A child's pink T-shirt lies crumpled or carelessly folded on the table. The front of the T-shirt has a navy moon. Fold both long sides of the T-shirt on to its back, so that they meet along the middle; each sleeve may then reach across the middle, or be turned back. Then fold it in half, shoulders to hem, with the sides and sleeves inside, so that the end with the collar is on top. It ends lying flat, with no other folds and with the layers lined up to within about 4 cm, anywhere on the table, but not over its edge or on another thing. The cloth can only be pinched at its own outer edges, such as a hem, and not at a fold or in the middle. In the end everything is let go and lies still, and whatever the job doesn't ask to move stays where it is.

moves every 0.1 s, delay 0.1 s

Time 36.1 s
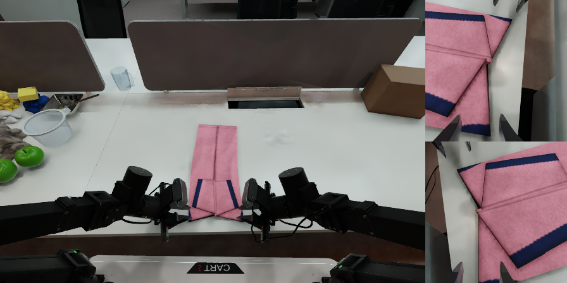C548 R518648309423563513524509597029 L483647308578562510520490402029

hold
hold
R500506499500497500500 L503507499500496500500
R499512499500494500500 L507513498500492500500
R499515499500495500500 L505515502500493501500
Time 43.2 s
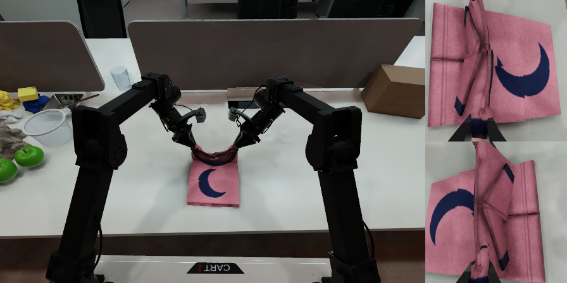C548 R517637362434568469502543590012 L485636362556575466493464407012

R500504499 L500505499
R500503497 L500501496
R500503496 L500502495
R500503496 L500502495
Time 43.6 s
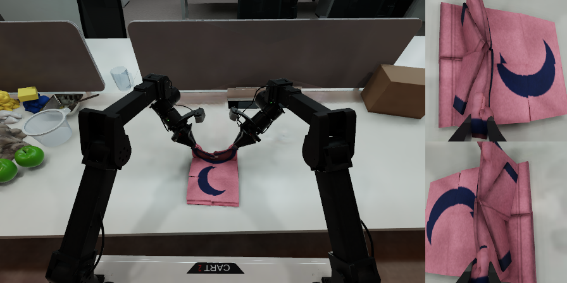C548 R517638363432566468500544590012 L485638364558574466490464407012

R500503496 L500502496
R501503496 L500501497
R501502497 L501501497
R501502499
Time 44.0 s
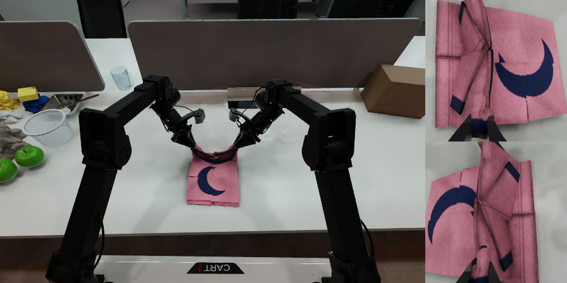C548 R517638362433566467500545590012 L484638363557574464490463408012

hold
hold
hold
R501500499500500499531 L501499499501500500531
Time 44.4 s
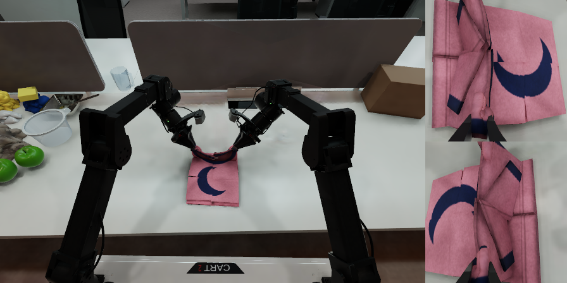C548 R517638362433566467500545589012 L484639363557574464490462408012

R500499498500500499531 L500498498501500500531
R500498499499501500524 L500497501501499500523
R499494500499501501505 L497494503500499500506
R499498507501500503500 L497500509503501498500
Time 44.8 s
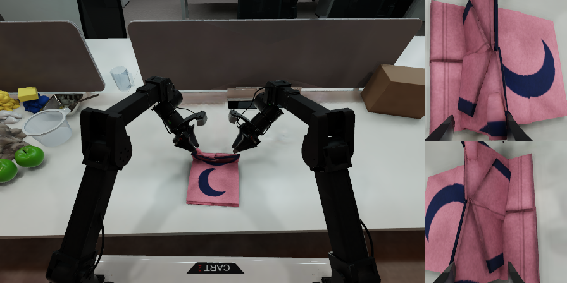C548 R517639362434568467500544590042 L486639362557574464488464408041

R499504512503498503500 L496507513505503497500
R499507513506497504500 L496512515507504496500
R500506513508497504500 L496512517509505496500
R500503514511498504500 L495513517509504497500
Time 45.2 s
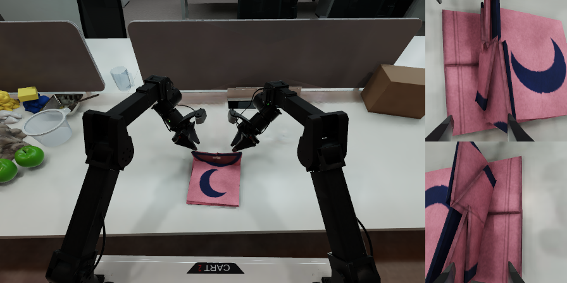C548 R517642366434568469496539592042 L486640366560573467483471406042

R500502513513498504500 L494512514508503499500
R502500512514499503500 L494506513508501499500
R503494514516500504500 L493504514508500498500
R512482513512507502500 L483491513506492500500
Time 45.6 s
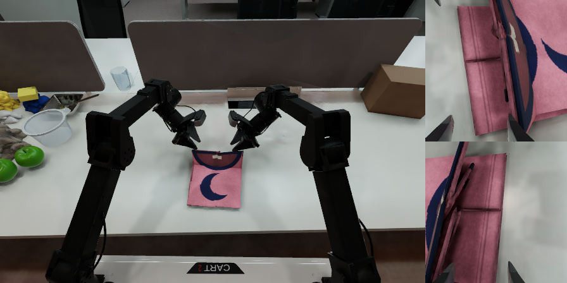C548 R518646370433570476493526596042 L486644371561574471478481404042

R521471512507514500500 L473476511505484501500
R523463499504521498500 L471465499504475502500
R520462486503525497500 L474465488504470503500
R514462475503528497500 L479466478504467503500
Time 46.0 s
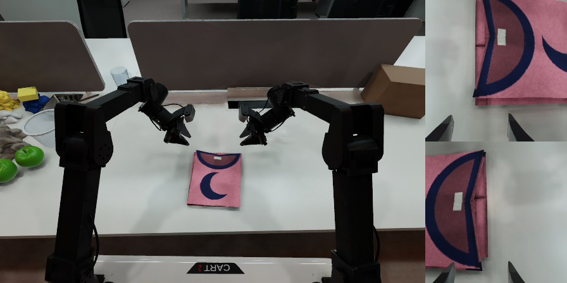C548 R526638371433574496511515598042 L477637370564576488498485401042

R512461470503530498500 L480466473504466503500
R511461468503530498500 L480465470504464503500
R511462468503530497500 L480466470504464503500
R512464467502530497500 L480467470503464503500
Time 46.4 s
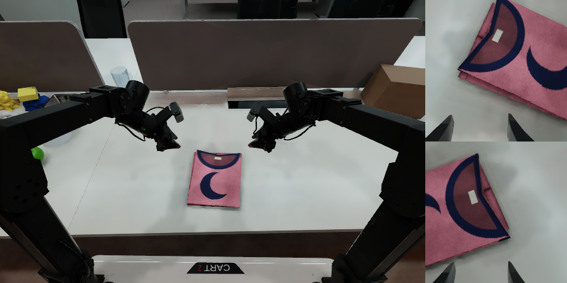C548 R531625358442578522545508589042 L471624356559579517538491408042

R514465466502531498500 L478468469503463502500
R514468468501529498500 L478471471502465502500
R513471470501527498500 L479473473502467502500
R511480476500521499500 L482482480501474502500
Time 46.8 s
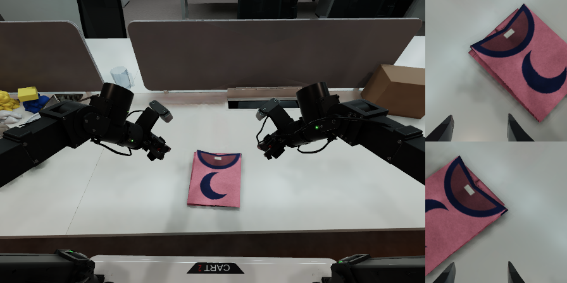C548 R536612345458580544573501568042 L465611343545579542571497430042

R509486482499516499500 L484488485500479502500
R505493491499510500500 L489495494500487501500
R502497496500505501500 L492498500500493501500
R500496500 L495500503500496501500
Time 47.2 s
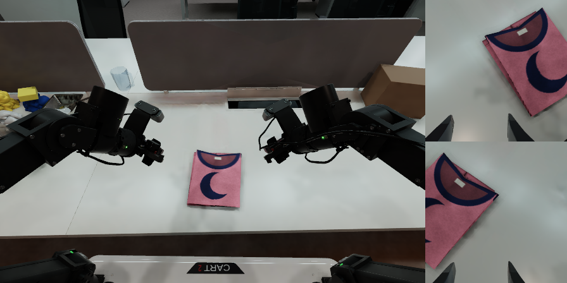C548 R539608339469581550584498555042 L462607337535579550583498444042

R499497500 L496500503500497501500
R499497500 L496499504501497500500
R499497500 L496498504501497500500
R498497501 L497498503
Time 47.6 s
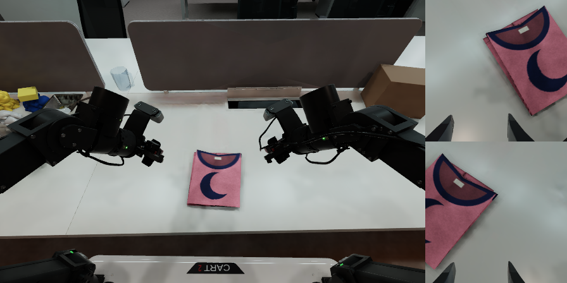C548 R539607339469580551584499554042 L462607337534580549584498445042

R498498501 L499498502
L499498502
L500499502
hold
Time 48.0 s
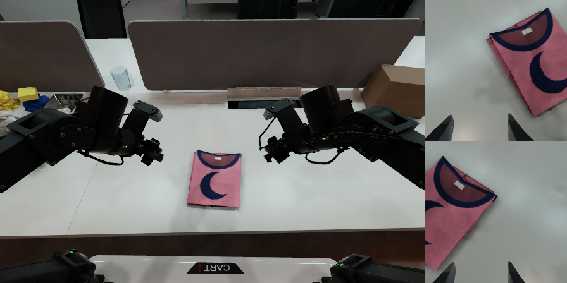C548 R539607339469580551584499554042 L461607337533580550585499447042

hold
hold
hold
hold
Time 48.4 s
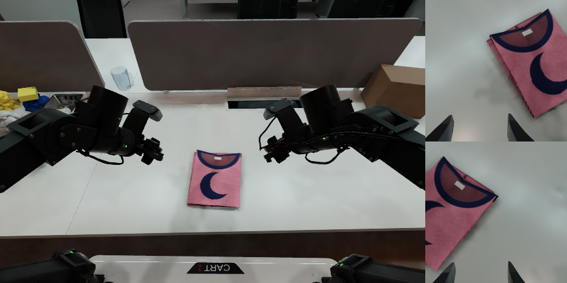C548 R539607339468580551584499554042 L461607338533580551585499447042

hold
hold
hold
hold
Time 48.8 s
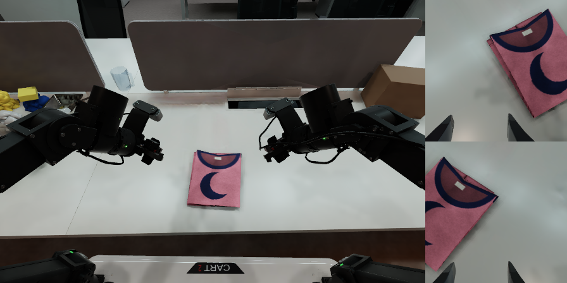C548 R538607339468580551584499554042 L461607338533580551585499447042

hold
hold
hold
hold
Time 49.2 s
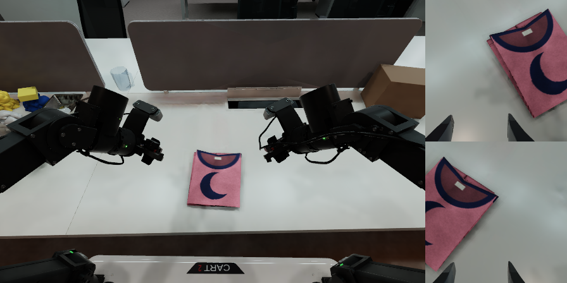C548 R538607339468580551584499554042 L461607338533580551585499447042

done
